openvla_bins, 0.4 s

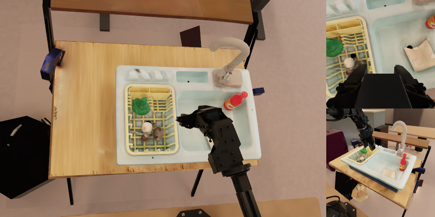R 71 32 645, -18 -1 98, 97 18 18, 42. Camera 775, 20 -26 -94

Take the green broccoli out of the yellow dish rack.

91 122 131 164 146 148 209
